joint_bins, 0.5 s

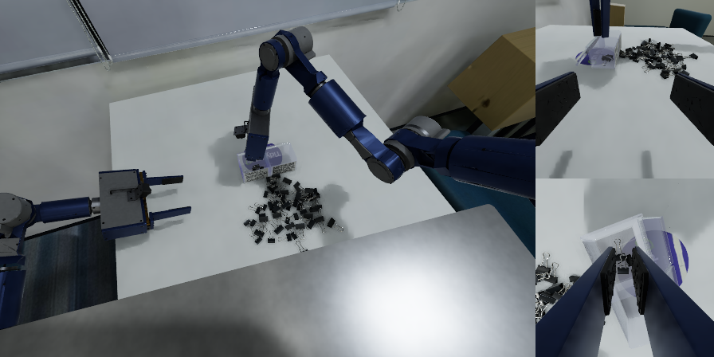R joints -42 98 64 -65 21 103 -42, 545 -76 83, 6 16 -98, 96 -29 1, 14. L joints -94 -86 98 -103 -70 81 69, 464 124 85, 11 -93 -35, -99 -12 0, 86. Torso joints 495. Base. Head -14 58. Camera 117 -14 655, 51 -13 -85, -24 -97 0

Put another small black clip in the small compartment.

122 131 121 115 124 138 144 45 128 128 128 128 128 128 128 255 128 128 128 128 128 128
